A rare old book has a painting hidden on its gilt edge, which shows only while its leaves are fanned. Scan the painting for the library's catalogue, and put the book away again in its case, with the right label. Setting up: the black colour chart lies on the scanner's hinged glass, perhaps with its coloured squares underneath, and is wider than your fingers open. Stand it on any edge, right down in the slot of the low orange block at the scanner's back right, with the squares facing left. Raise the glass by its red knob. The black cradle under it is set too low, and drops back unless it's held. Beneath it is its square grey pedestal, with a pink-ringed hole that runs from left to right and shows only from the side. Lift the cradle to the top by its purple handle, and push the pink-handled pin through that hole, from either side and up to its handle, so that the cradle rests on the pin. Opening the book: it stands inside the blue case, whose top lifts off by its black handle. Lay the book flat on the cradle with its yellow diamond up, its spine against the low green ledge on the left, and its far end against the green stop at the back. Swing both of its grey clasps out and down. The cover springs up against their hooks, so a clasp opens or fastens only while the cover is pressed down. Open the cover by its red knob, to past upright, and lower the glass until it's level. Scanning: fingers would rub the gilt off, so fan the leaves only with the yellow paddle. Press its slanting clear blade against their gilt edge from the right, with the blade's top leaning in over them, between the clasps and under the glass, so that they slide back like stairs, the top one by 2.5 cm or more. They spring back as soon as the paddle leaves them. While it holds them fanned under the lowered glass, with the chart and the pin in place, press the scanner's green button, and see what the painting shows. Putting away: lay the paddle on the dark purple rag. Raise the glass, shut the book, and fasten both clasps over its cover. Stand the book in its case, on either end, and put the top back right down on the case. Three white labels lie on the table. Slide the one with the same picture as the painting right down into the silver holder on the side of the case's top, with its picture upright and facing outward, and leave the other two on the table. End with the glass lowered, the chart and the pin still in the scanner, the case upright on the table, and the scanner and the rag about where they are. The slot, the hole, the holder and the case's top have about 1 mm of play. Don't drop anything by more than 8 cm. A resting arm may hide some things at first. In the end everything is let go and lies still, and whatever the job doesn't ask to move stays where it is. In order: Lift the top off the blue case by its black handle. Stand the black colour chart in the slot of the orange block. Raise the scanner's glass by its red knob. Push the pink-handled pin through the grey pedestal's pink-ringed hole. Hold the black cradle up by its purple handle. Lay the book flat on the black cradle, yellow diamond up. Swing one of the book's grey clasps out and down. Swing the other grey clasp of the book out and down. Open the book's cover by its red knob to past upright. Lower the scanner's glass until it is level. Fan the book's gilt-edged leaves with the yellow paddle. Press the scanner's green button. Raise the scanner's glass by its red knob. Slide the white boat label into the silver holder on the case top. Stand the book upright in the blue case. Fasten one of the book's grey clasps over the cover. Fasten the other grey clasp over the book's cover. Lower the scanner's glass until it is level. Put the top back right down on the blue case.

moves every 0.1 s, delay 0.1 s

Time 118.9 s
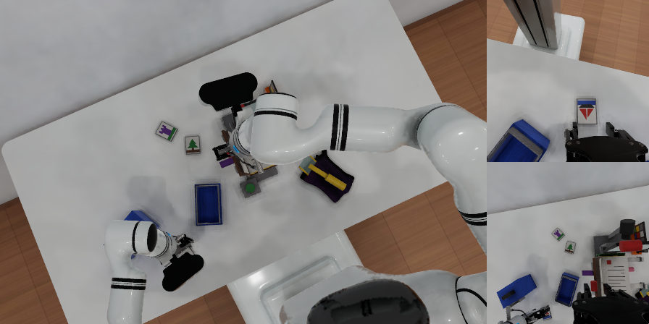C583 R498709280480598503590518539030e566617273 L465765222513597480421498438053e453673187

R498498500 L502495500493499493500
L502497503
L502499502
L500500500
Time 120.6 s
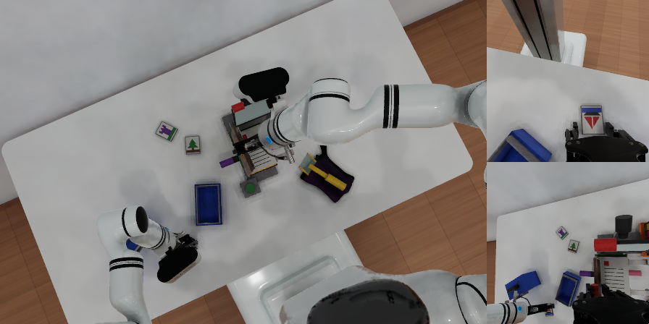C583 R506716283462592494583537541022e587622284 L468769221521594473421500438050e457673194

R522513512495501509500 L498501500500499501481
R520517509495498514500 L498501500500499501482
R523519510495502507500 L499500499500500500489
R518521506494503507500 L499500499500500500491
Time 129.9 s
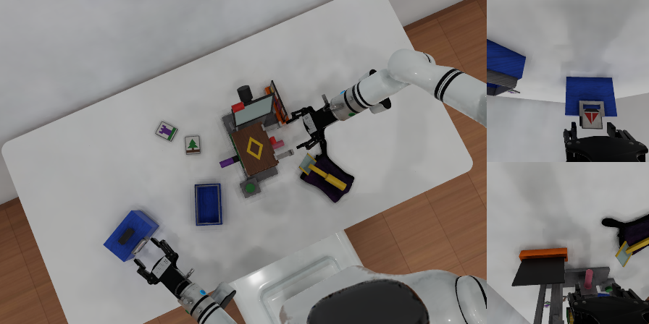C583 R537746297444579476539500408061e612650284 L448743225428537559436497423056e486684138

L521499514486511501500
L519500514485511501500
L519500516486511500500
L519499517486512500500e498502503
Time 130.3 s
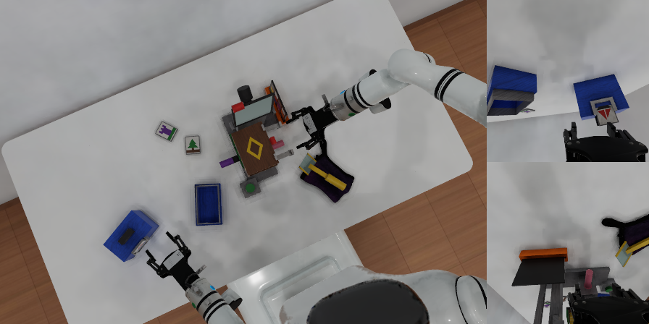C583 R537746297444579476539500408061e612650284 L456743231437549560424479438056e485684138

L518499517487513499500e495502506
L519499517488513498500
L517499517488513499500
L515498517488513499500
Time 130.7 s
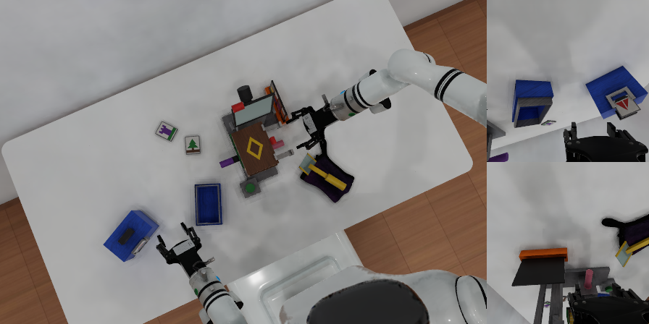C583 R537746297444579476539500408061e612650284 L463743238449561561414469459056e480685142

L514498517488515498500
L514497518489516498500
L512497517490516498500
L512497517491517497500
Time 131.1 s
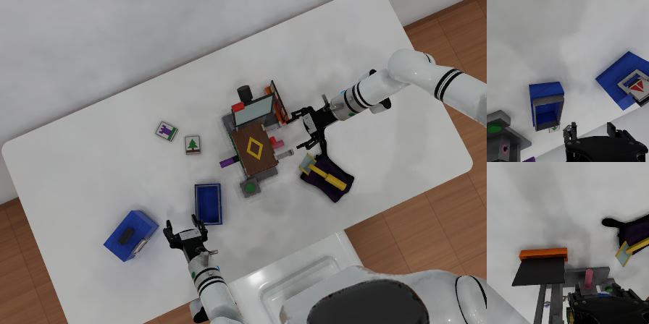C583 R537746297444579476539500408061e612650284 L468742244463571559408466482056e471684151

L510497517492518498500
L508496517494518498500
L507495517496519497500
L505496515497520497500
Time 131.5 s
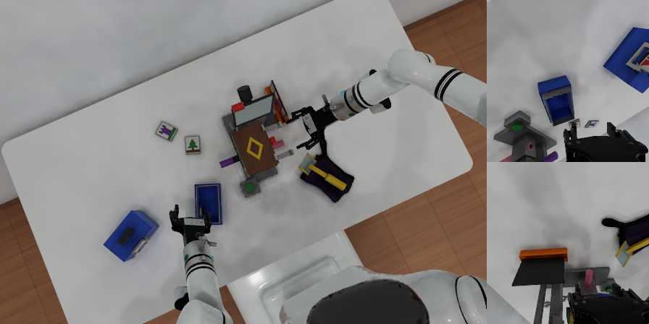C583 R537746297444579476539500408061e612650284 L474741252485579559405471514056e456676160

L502497514500519498500
L501496514502518499500
L500496512504518499500e477463502
L500496511507518499500e481465500
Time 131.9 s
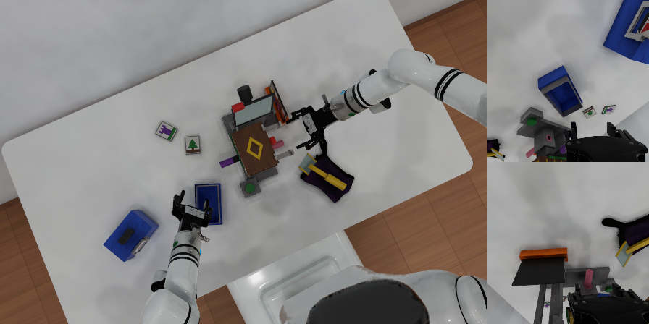C583 R537746297444579476539500408061e612650284 L477739257502579562411474537056e446665163

L498497510509516501500
L500497509511515501500
L504498507512515502500
L503499505513513503500
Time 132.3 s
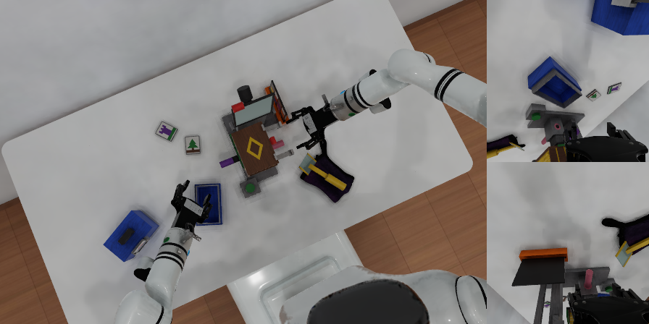C583 R537746297444579476539500408061e612650284 L478738262519568571424464555056e442657161

L506499504514512503500
L508501503514511504500
L511502502514510504500
L512501502515510505500
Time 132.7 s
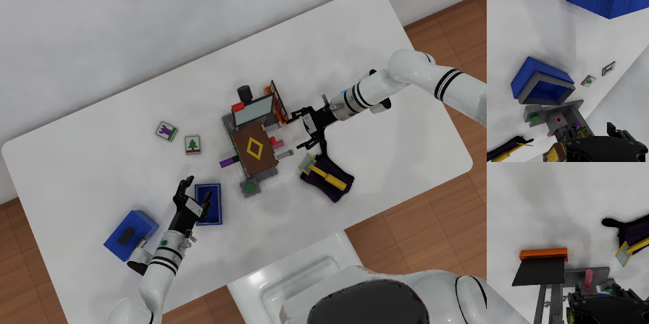C583 R537746297444579476539500408061e612650284 L480737264527555579436449558056e444660157

L514502502515509506500
L515502501515508506500
L517502500515508506500
L517502501516507507500
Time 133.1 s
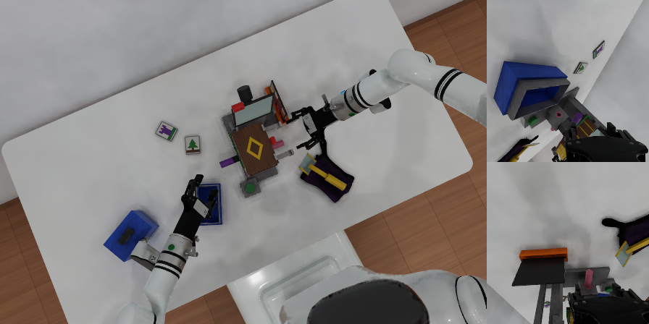C583 R537746297444579476539500408061e612650284 L485737266534540585450430552056e452670153

L518502501516506507500
L520503500515506507500
L521502500515506508500
L522502500515506509500
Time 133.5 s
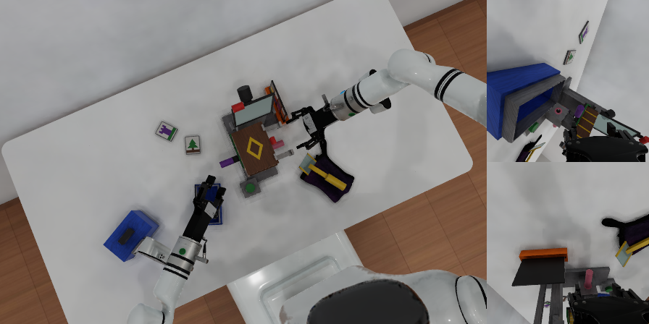C583 R537746297444579476539500408061e612650284 L491738266538524589466414538056e462680154

L523502500515505509500
L524502501514505509500
L524501502513505508500
L521500501512504507500
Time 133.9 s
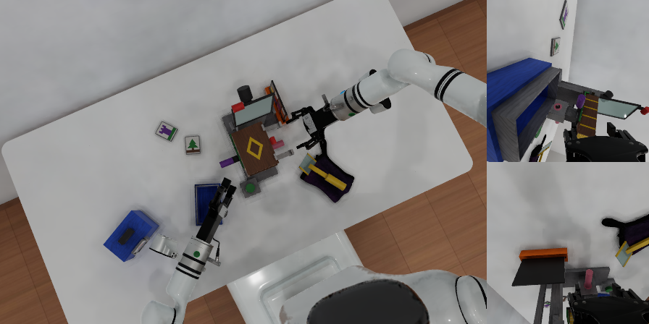C583 R537746297444579476539500408061e612650284 L499739266542512590483404520056e470687159

L518500501509503506500
L515500501507503505500
L511500501506502504500
L510501501505502503500
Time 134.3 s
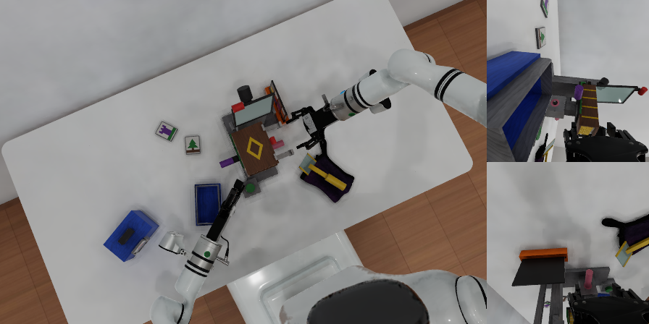C583 R537746297444579476539500408061e612650284 L504739266545505589493401508056e475690165

L511500500505502503500
L510500500505501503500
L510500500504501503500
L507500501502501502500
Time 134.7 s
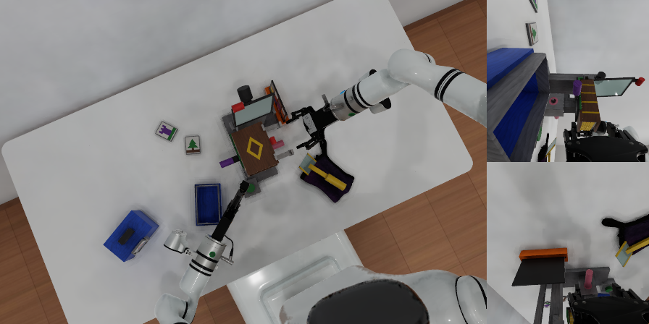C583 R537746297444579476539500408061e612650284 L508740266547501588500400501056e478692170

L503499501
hold
hold
L500502499
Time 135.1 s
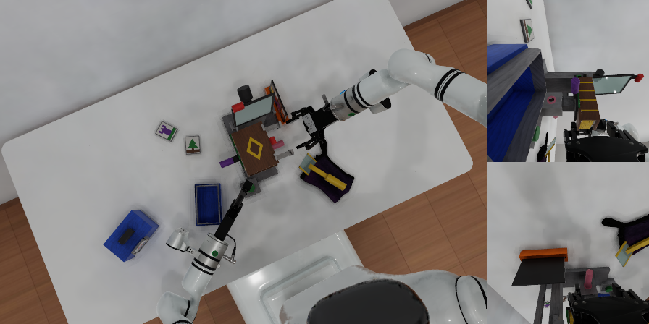C583 R537746297444579476539500408061e612650284 L509739266547500588500400500056e479692171

hold
hold
hold
hold
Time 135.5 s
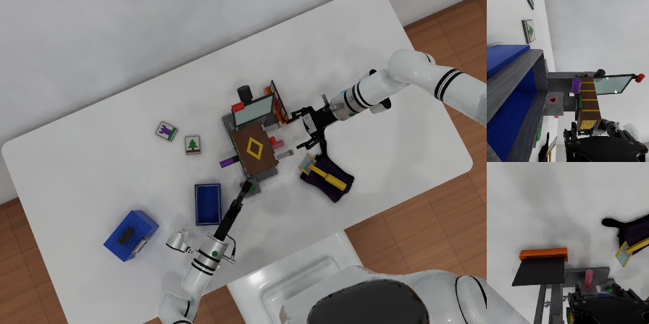C583 R537746297444579476539500408061e612650284 L509740266547500588500400500056e479692173

R499501500 L506499509
R498502499 L510499517501501499500
R497503498 L511498519e506501520
R497504497 L511497517e504500513
R497504497 L510497514e503500508
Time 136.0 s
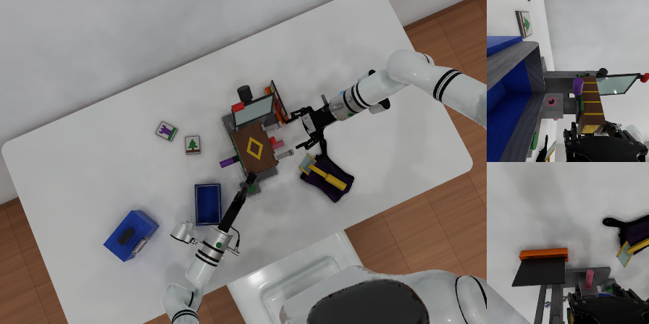C583 R536747297443579476539500408061e612651284 L512739272548499588500400500056e481692177

R497504498 L507500513
R498504498 L504500508500500500494
R498504498e501506498 L502500503500500500494
R497504497 L500500501500500500468
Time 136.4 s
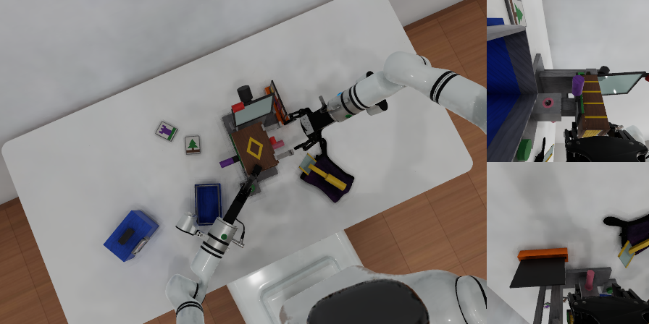C583 R535748296443579476539500408061e611652284 L514739275548499587500400499053e482692181

R498505496 L499500501500500500471
R498505496 L499501501499500500483
R498504497 L499501500499499500485e497500496
R498504498 L499501500500499500485
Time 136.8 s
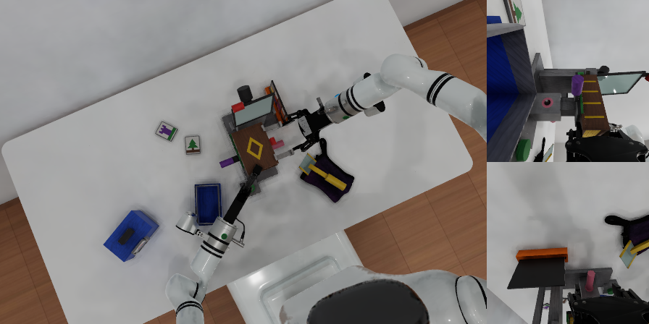C583 R534749296443579476539500408061e611653283 L515739276549499587499400500039e482692181

R498505498 L497501500500500500485
R498495497501500498500
R497485497502500496500
R495478500503499496500
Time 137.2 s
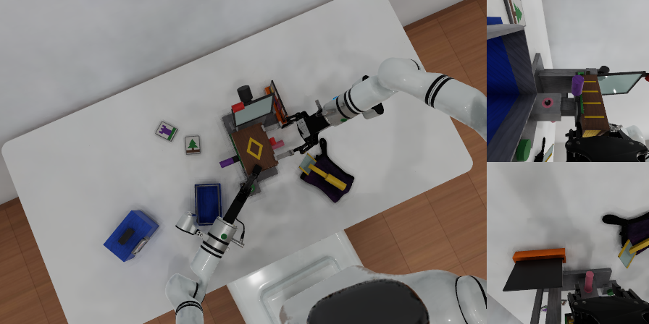C583 R534749294445580477538499408061e610651284 L514739276549499587499400499039e482692181

R493477501503499496500
R488478498503499496500
R488481497503499495500
R491487498502499497500
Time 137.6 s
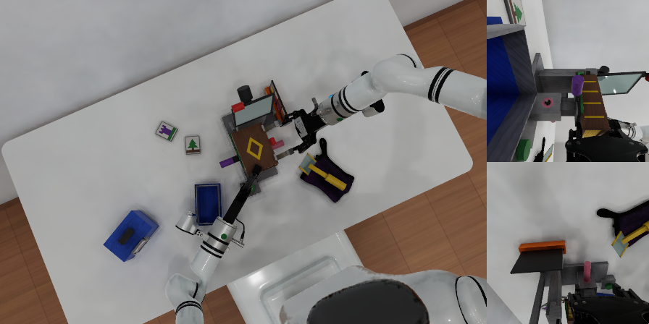C583 R532741294452585479538499407061e609642286 L514739276549499587499400499039e482692181

R491491498502499498500e496496501
R492495497502500497500e495498500
R492496494501499497500
R492496494
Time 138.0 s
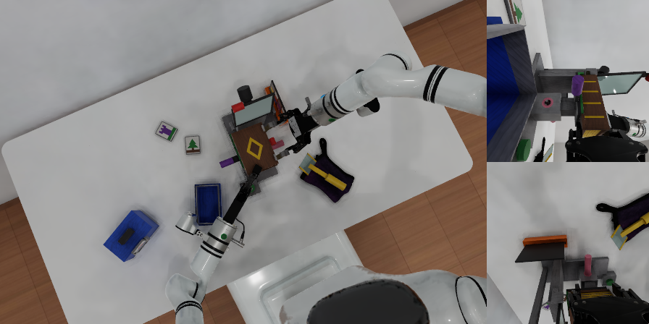C583 R529738293455588482537500407061e606638287 L514739276549499587499400499039e481692181

R494496496501499499500
R495498496
R493498497501499498500e495503500
R492498497e493503500
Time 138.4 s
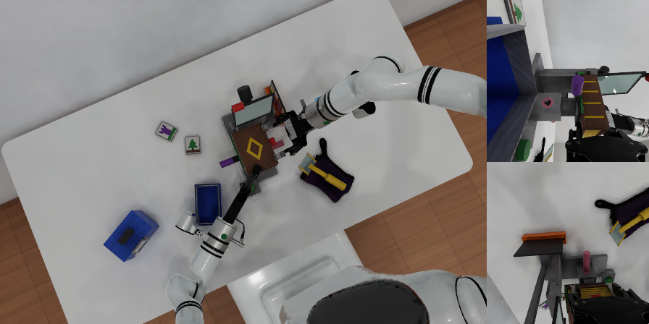C583 R526737292457589483538500407061e603636287 L514739276549499587499400499039e481692181

R495500495500499498500
R498501497
R498500498
R499500498
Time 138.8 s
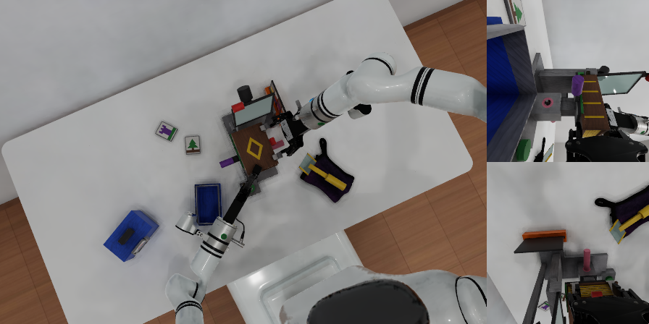C583 R525736292460590483538500408061e602636287 L514739276549499587499400499039e481692181

R499500498
R499500498
R499500499
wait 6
R509495503
R519491507500500501500
R514478508502500506500
R506470507503499510500
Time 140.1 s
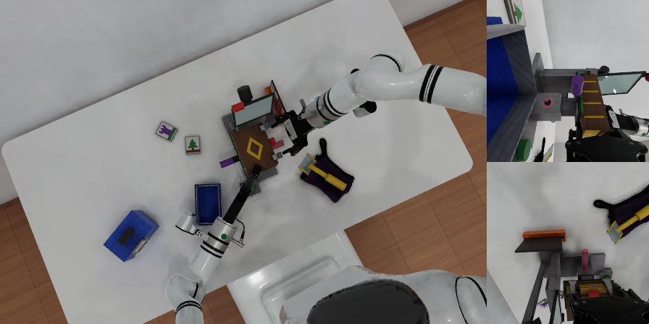C583 R528732292456588483540502408062e607634287 L514739276549499587499400499039e481692181

R501470506503499510500
R502472505503499509492 L501496499
R499469503503498511493 L503491497
R499472504502499510495 L503489496
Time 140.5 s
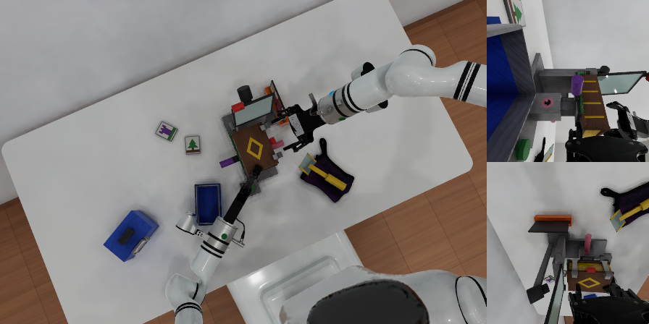C583 R525719292444581483543511410057e616631286 L515739276548500587500400500039e480692178

R500474505502500509492 L498485490500498497490
R497471505503499511492e518494494 L494483486498497495490
R497476505503499509495 L493486486498498495490e488494473
R494479511503500510487 L486486483496496492490e487491472
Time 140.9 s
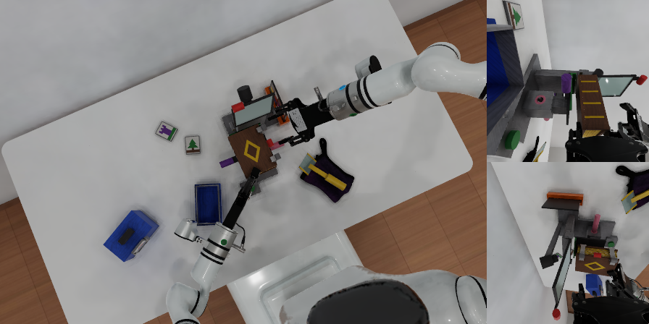C583 R522705292430570484542522412048e624631283 L512733272545501589495400504039e476690165

R487478513503498513488 L478482480495494488490
R493489510501500509493 L483486483496495492490
R490495514501500510493 L485489483495495491490
R482492522504499514494 L485484481493494486490
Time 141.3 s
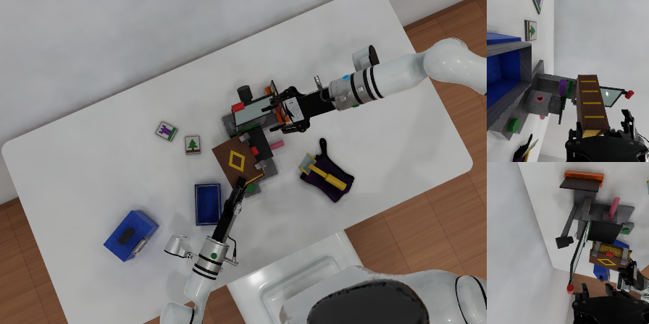C583 R517697296421559485540532415036e626635283 L505729266538502592482402510039e472686154

R479497519502500512500e488526501 L482486481491493486490
R480503511501500509500e485522502 L485487482491494486490
R488503506501500505500 L488489485492494486490
R497503501 L489490486492493486490
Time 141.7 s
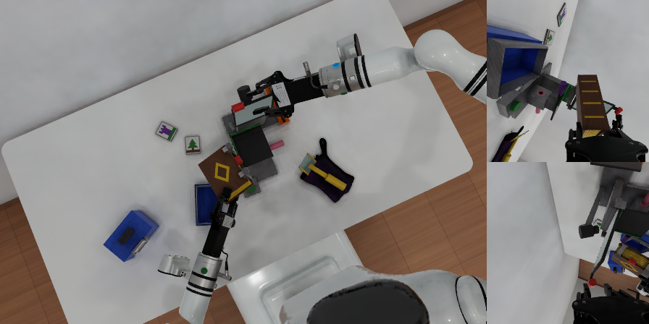C583 R508695303412545486535543417031e623645283 L498725260529508595460411520039e470680143

R502503501 L492491488491493486490
R503503501 L493492489491493486490
R503503501 L494494491492492486490
R502503501 L495495492492492486490
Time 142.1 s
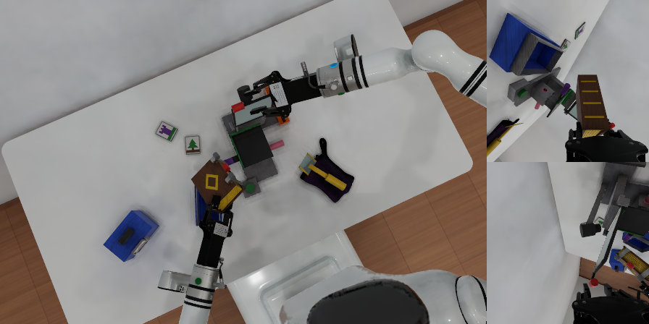C583 R508695303411544486534543416031e622646283 L493723255520518596438427526039e471674134

R502502501 L495495494492491486490
R502501501 L495495494492491487490
R501501501 L496496495492491486490
L495497496493491486490
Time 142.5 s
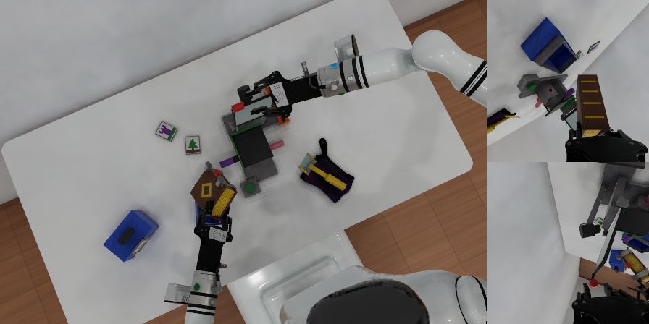C583 R508695303412545486535543417031e622646283 L491724252512527595423442526039e474672129

L495498497493490486490
L496498498493489487490
L496497499494489486490
L495498499494489486490
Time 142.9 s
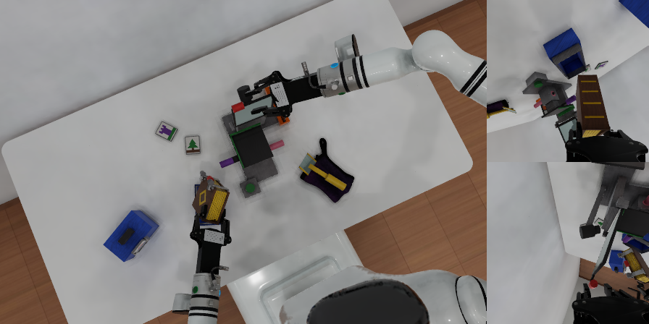C583 R508696303412545486535543417031e622646283 L488725250504539592408465519039e483671125

L495499499494489487490
L495498500495488487490
L494499501495488487490
L494499501495488487490e525510506
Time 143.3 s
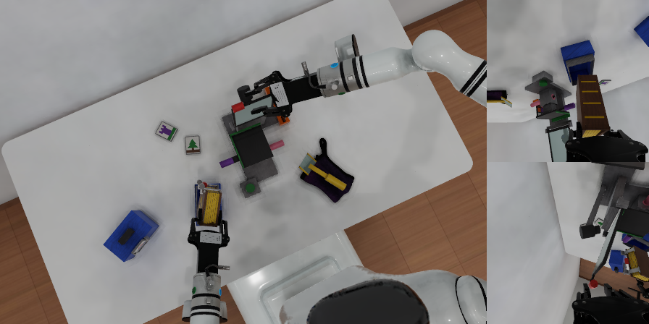C583 R508696303412545486535543417031e622646283 L486727249499548588402483508039e492673124

L497497502497493493490
L496497503499496498490
L496500503500495496490
L496501503499495496490
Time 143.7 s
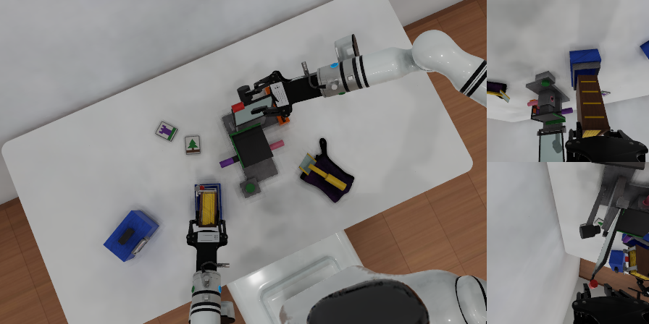C583 R508696303412545486535543417031e622646283 L485729248496554584400494499039e498676126

L496502502499495496490
L497498503500496498490
L497496503
L497494504e498500500
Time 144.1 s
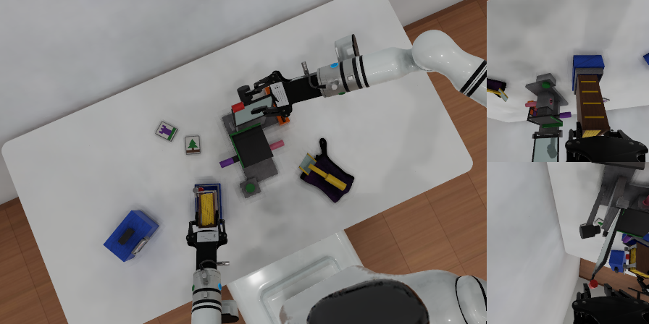C583 R508696303412545486535543417031e622646283 L484731248495557582400499494039e502678128

L497494504e496500499
L498494504
L498494504
L499496503
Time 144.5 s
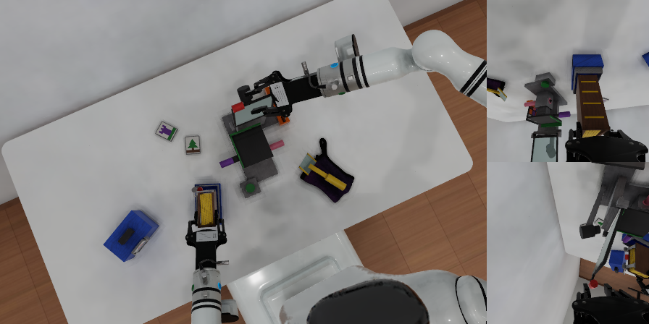C583 R508696303412545486535543417031e622646283 L484731248494556582400499493039e501678128

L499497502
hold
hold
hold
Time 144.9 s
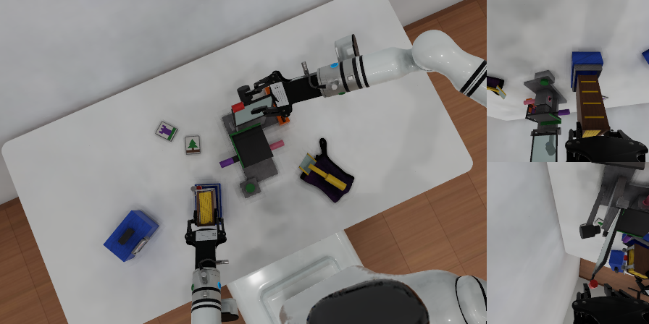C583 R508696303412545486535543417031e622646283 L484730248494556583400499493039e501678128

hold
L500502502499501499490
L500505504496501499490
L501506503495502499490
L502504504497501499490
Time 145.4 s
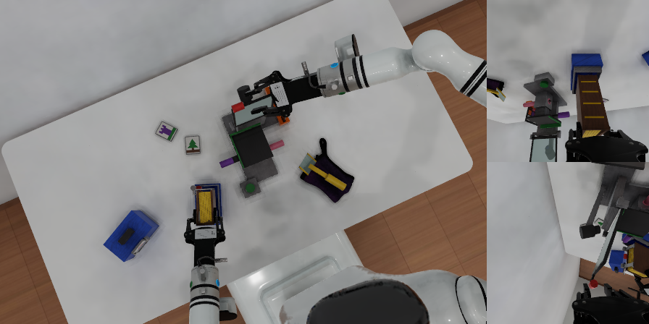C583 R508696303412545486535543417031e622646283 L483731249495559581400500494039e500680130

L502506503497501500490
L501507502496500500490
L502506499
L504504497e495497496
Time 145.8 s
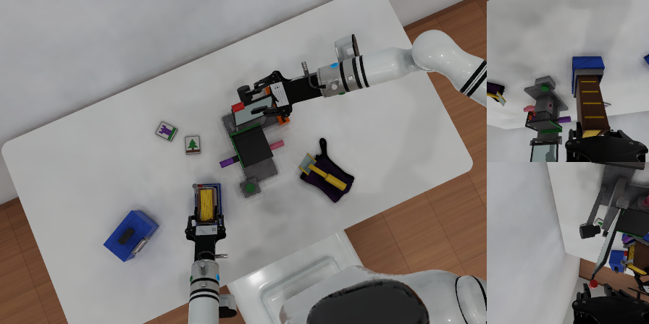C583 R508696303412545486535543417031e622646283 L484734250496562578400500495039e499682133

L503504496e493495494
L501507496
L500508498
L500508499
